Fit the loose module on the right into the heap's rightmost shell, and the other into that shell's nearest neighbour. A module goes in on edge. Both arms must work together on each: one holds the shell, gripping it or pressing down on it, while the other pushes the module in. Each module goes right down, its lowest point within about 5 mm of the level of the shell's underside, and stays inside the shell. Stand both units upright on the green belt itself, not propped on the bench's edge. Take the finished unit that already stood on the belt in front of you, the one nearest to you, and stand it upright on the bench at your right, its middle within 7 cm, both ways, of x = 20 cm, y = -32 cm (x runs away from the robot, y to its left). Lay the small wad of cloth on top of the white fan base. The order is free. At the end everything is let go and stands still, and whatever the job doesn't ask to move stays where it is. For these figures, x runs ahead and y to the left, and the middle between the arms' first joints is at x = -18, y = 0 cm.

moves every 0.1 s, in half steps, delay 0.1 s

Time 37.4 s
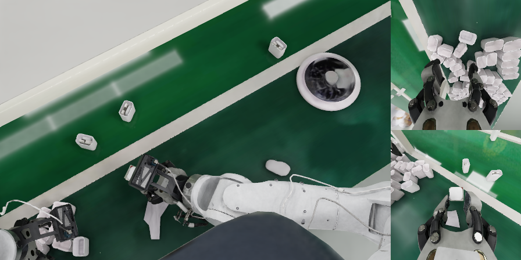C572 R470730300415543531535502594035e601691271 L420734262511599511528508404061e397647182

R556478531508492518490 L536512493492522509500
R555478532508492518490e557468494 L538512494491520511500e501488542
R549482527507492516490 L535510495492518509500e502480545
R545486526505494512490 L524506498494518510500
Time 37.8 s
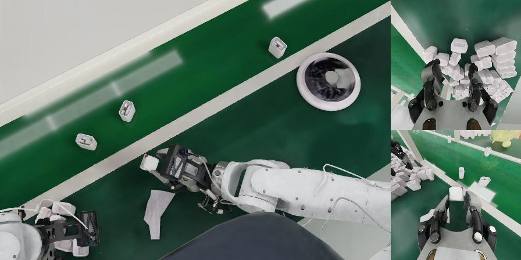C572 R478725305409530528529501596035e610685271 L427736261507600505516504401061e398646187

R535490520504494509490 L518506497495514509500
R521496515504498505490 L515504497498508503500
R517498510502498504490 L513504498498506503500e501480522
R517494507501498505490 L510504499497506505500e500476528
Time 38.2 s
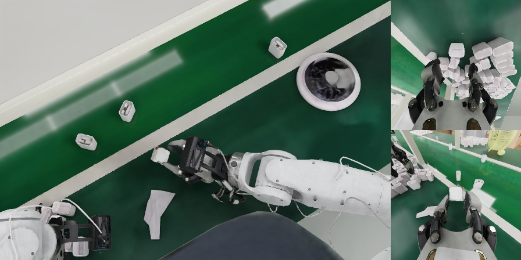C572 R483723307406524525526501597035e615682271 L429737261503600503509502400061e398645192

R519496511501498505490 L510502499497508505500
R516498509501498505490 L507502500498506503500
R516498509 L508504498
R514498508501498503490 L508504498497504501500e501478522
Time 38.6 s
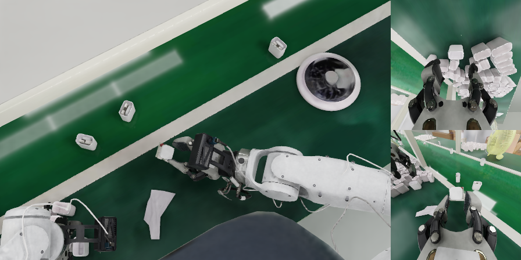C572 R486722309405520524524500597035e617680272 L432738260501600501505501400061e399641196

R512494507502498504490 L508504498496506502500e503472527
R511498509502498504490 L502502501499506506500
R507500504
R505502503
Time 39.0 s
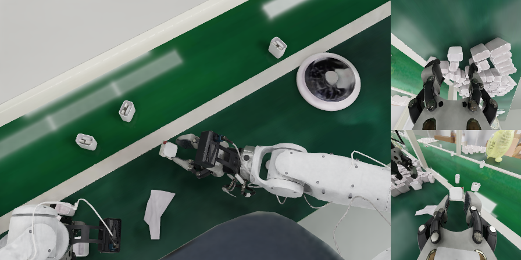C572 R488721310404518523523500597035e618679272 L433738260499600500502500400061e399639198

hold
hold
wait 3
L500514500500498500500
L499528502500494500500
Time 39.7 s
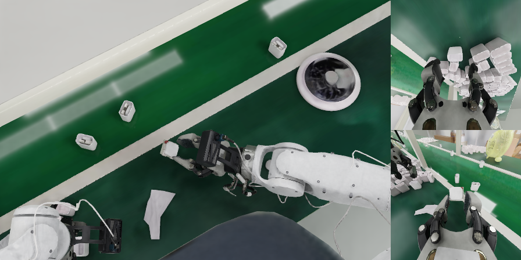C572 R488721310404518523523500597035e618678272 L432739261499600500503500400061e399640199

L500542500498494499500
L498542499e508506518
L499528497498496499500e506494517
L497520498
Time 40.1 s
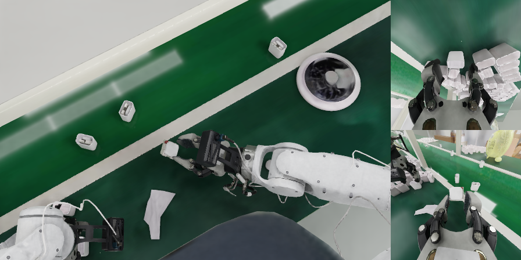C572 R488721310404518523523500597035e618678272 L432746261499600500506500400061e400642201

L497520501
L499520497
L500512496498500499468
L501506498500500500468e502492508
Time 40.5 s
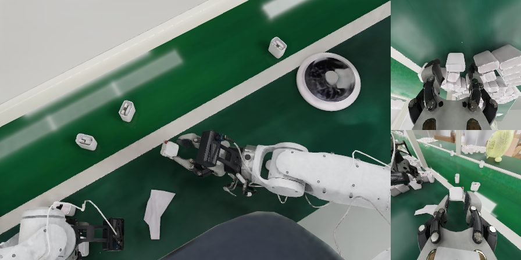C572 R488721310404518523523500597035e618678272 L432749261499600500506500400047e401642203

L500502500500500500479e500490507
L500502500500500500487
L500502500500500500487
L500502500500500500487
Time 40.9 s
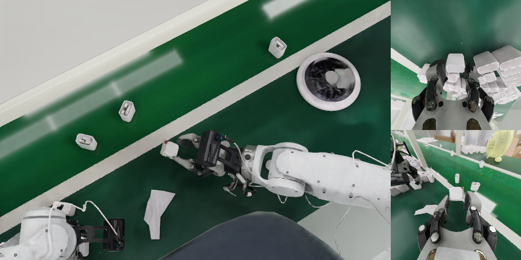C572 R488721310404518523523500597035e618678272 L432749261499600500506500400043e401641203

L500496500
L500490500
L500482500
L500478500
L499486502e499478506
L499494502e500482507
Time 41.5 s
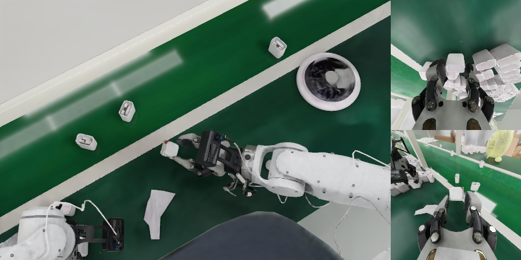C572 R488721310404518523523500597035e618678272 L432746261499600500506500400043e401639203

hold
hold
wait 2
L515500511500490500490
L531500523500480500490
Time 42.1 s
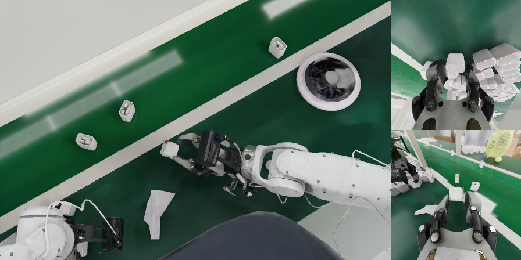C572 R488721310404518523523500597035e618678272 L433746261499600500509500400043e402638206

L547500534500474500490
L551502539500470500490
L555502541500468500490
L555502541500468500490
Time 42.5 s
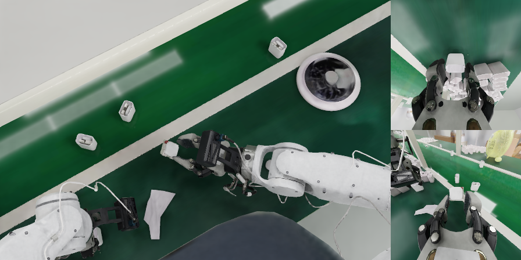C572 R488721310404518523523500597035e618678272 L444746269499600499534499406043e407641215

R500500500493502500490 L556502542500468500490
R498500499487504502490 L556502542500468500490
R497500498484504504490 L538514529501480498490
R497500498481504505490 L520524517501490498490e517530510
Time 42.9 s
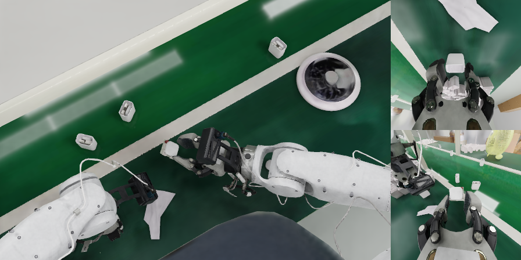C572 R488721310404518523525508597035e618679271 L453746276500600499549499413043e412645220

R498500499479504504490 L504520505
R498500499479504504490 L504508500
R495498497480504507490 L502500501500500500515
R495498497480504507490 L502500501500500500515
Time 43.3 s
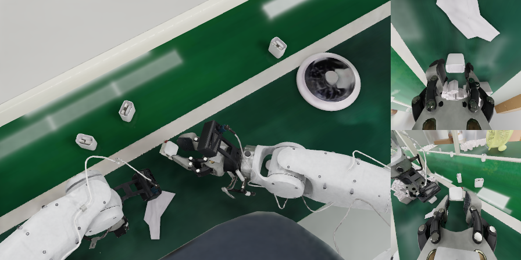C572 R487720310404518523527523593035e618679271 L454749276500600499551499414045e413648221

R497500498479504504490 L500504500505500491512
R498502499479504504490 L500506500511500481500
R497498498481504505490 L496508495515500474500
R497500498481504505490 L499510495518500469500
